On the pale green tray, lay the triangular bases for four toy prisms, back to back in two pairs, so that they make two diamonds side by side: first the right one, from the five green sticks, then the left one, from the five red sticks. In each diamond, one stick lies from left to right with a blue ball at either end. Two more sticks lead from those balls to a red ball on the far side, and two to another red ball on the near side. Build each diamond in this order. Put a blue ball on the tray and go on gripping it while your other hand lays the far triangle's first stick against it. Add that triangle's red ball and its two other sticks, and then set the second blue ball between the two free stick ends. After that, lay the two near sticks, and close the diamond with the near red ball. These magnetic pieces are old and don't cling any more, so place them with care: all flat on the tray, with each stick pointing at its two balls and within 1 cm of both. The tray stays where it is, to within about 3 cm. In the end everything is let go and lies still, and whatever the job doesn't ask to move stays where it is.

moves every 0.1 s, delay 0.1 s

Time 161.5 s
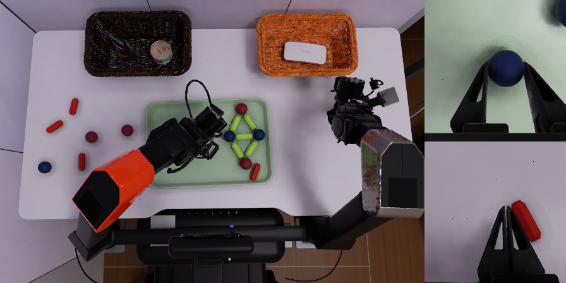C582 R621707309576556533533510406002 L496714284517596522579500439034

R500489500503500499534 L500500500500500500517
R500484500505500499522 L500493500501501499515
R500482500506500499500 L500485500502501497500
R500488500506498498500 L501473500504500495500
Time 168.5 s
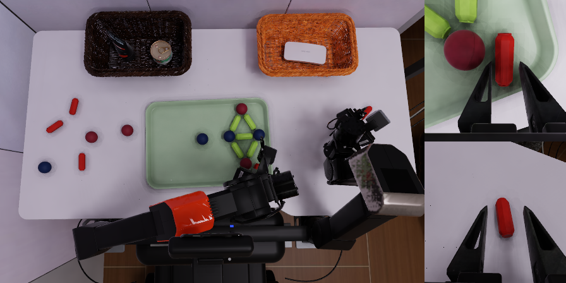C582 R620707301574531560561508421035 L534715258514594532592499461027

L499502501
hold
hold
L500500501500500500474
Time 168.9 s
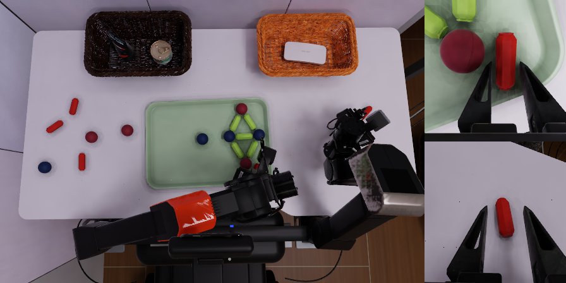C582 R620707301574531560561508421035 L534716258514594532592500461027

L500500501500500500474
L500500501500499500484
L500500501500499500484
L501492500501500499484
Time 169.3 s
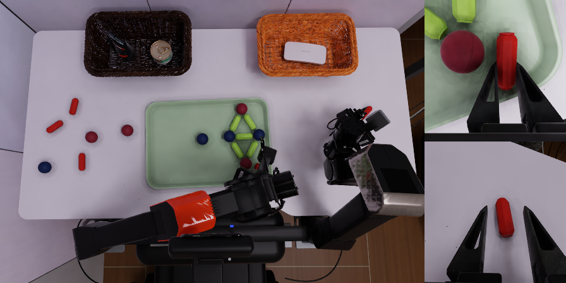C582 R620707301574531560561508421035 L534716258514594532592499461017

L501486499501500497490
L505472498502501493490
L506461496503501491490
L503457500503498490490
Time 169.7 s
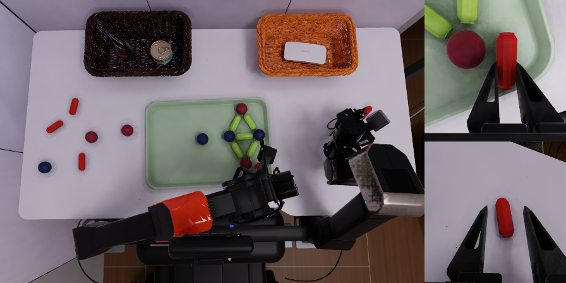C582 R620707301574531560561508421035 L535711258518593533592496461017

L497461503502496491490
L482474514501489495490
L471483523500483498490
L458490535499476499490
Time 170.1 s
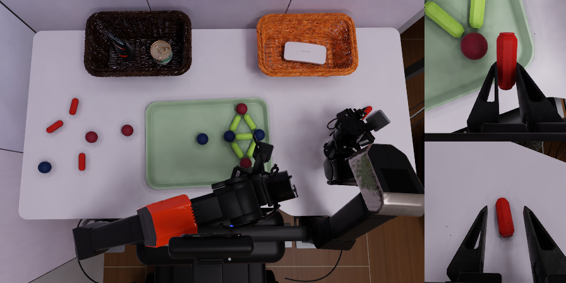C582 R620707301574531560561508421035 L532699261523590537595488470017

L451492540498472499490
L446495542498471499490
L446497542499471499490
L447502541498472500490
